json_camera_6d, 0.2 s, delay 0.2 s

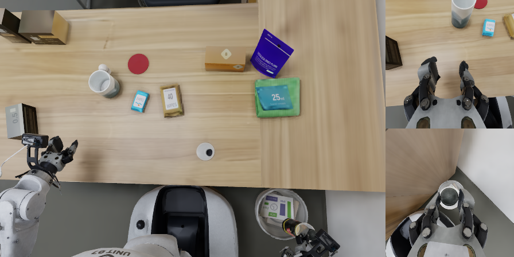R 454 405 908, 55 -37 75, 70 69 -18, 43. L -445 50 847, 15 -66 74, 99 9 -12, 49. Camera 936, -10 -15 -98
{"right": {"position": [0.454, 0.405, 0.908], "rotation": [0.450, -0.621, -0.641, 0.702, 0.690, -0.176], "gripper": 0.043}, "left": {"position": [-0.445, 0.050, 0.847], "rotation": [-0.015, -0.747, -0.665, 0.989, 0.087, -0.120], "gripper": 0.049}}

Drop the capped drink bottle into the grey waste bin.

{"right": {"position": [0.461, 0.410, 0.960], "rotation": [0.452, -0.610, -0.651, 0.693, 0.700, -0.174], "gripper": 0.000}, "left": {"position": [-0.445, 0.051, 0.848], "rotation": [-0.017, -0.747, -0.665, 0.989, 0.085, -0.121], "gripper": 0.050}}
